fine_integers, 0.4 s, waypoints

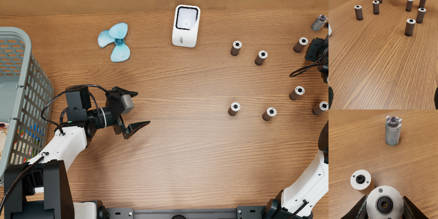R 523 -456 99, 72 -22 -66, -30 -95 -1, 30. L 311 123 126, 34 -87 -36, -93 -37 2, 94. Camera 33 29 902, 33 3 -94, -1 -100 -4
52322,-45573,9902,27259,-4307,12457,2972,31130,12344,12638,18011,-12034,12144,9387

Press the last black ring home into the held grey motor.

52511,-47680,6225,26909,-5545,11686,1838,31128,12344,12635,18000,-12042,12147,9415
